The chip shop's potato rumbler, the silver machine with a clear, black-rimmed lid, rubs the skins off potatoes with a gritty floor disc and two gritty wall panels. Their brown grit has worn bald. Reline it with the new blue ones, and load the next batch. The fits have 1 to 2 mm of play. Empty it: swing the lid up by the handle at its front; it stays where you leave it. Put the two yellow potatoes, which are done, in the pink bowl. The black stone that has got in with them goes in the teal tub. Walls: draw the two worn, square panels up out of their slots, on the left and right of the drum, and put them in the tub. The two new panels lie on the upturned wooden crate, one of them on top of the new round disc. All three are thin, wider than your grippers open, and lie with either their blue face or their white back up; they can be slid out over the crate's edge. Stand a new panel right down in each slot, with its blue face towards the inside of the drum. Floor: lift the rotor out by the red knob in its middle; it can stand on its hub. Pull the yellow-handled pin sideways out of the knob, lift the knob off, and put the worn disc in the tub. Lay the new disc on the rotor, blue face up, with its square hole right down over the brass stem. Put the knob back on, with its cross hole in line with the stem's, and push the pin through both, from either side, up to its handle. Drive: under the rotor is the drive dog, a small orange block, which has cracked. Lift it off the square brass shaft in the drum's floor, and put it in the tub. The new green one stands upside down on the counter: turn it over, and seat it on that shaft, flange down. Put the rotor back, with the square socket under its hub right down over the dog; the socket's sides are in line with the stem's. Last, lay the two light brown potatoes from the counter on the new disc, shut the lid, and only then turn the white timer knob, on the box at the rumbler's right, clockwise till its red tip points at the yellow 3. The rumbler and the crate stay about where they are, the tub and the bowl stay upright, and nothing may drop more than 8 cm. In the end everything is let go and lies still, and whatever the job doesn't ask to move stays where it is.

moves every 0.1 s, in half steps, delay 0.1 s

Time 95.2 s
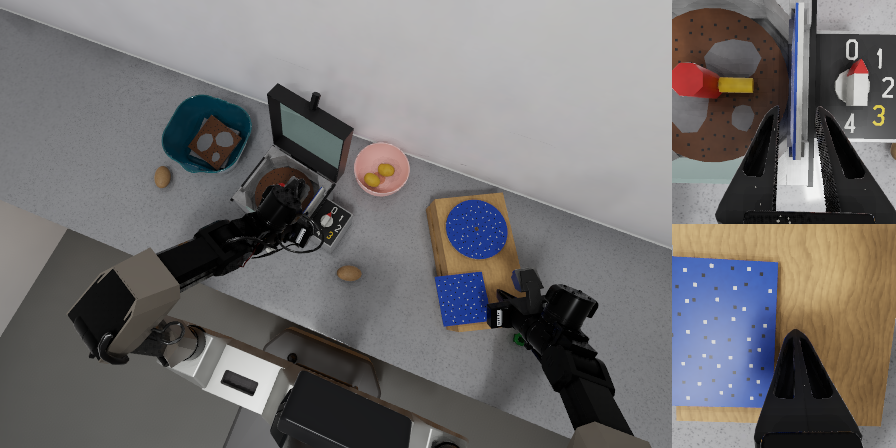C576 R594700260493586551599499514000 L484691305534579551583501445024

hold
hold
R507498512502502499500 L522494484497496488500
R513500525 L544488466492492475500
R517502530500504500500 L561494455491492469500
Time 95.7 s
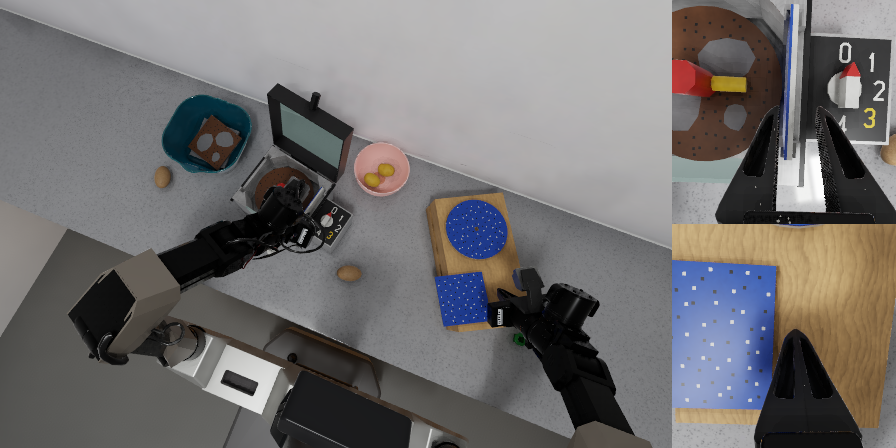C576 R595699262494585552599499514000 L488690303537578551586492449024

R518502527 L564504450491494469500
R511500517500504500500 L541506463494498481500
R513500521500506500500 L541512463494498481500
R518500527 L553514461490492472500
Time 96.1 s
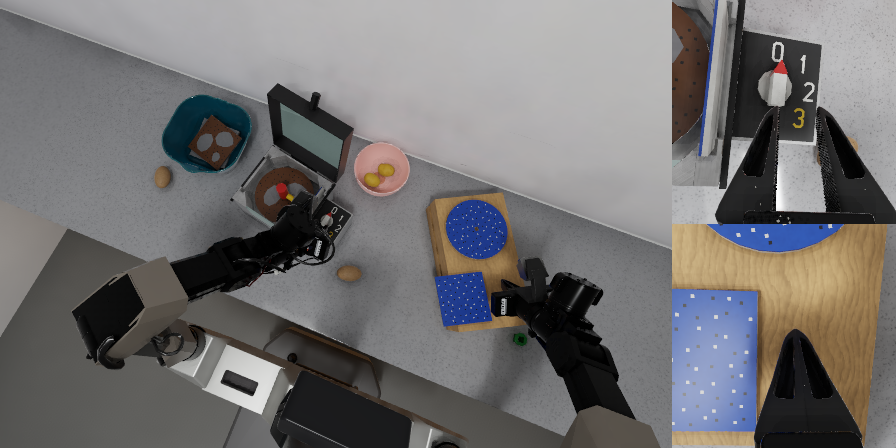C576 R598699266495585552599499512000 L498689297549571550585473455024

R514502522 L540514466492496482500
R516502524498506501500 L541520463493496483500
R519502531498506501500 L553518461491492473500
R517502525 L541518463493498483500
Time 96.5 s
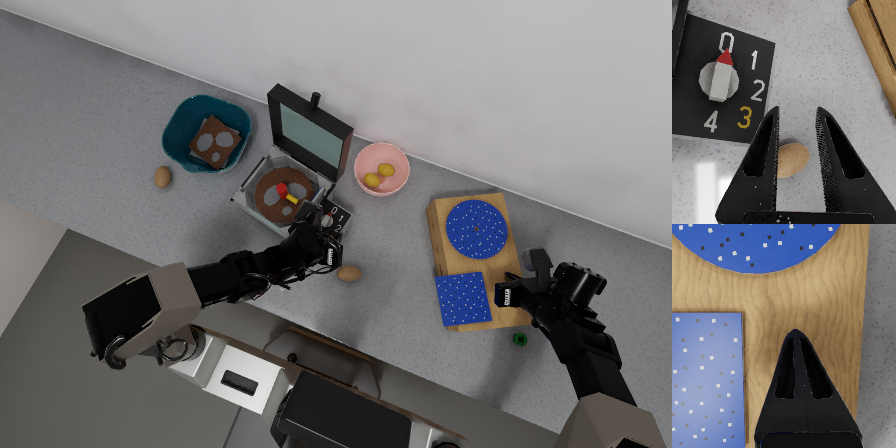C576 R601699272496585552600499509000 L507691290559564550581454463024

R517502525500506500500 L540524462491498484500
R519502531498506501500 L553520461489492474500
R518500527 L540520466492496482500
R517504525500506500500 L540524462491496484500
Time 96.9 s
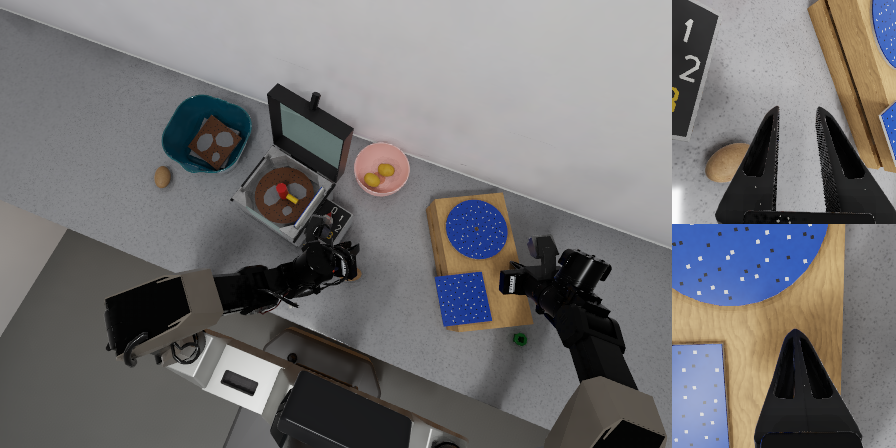C576 R604699277497585552600499507000 L516693284566558548575441469024

R519504531500506500500 L551520461489492474500
R515502526 L542516465492498482500
R515504526498506501500 L538528462492496486500
R518504532498508501500 L551522461490490476500
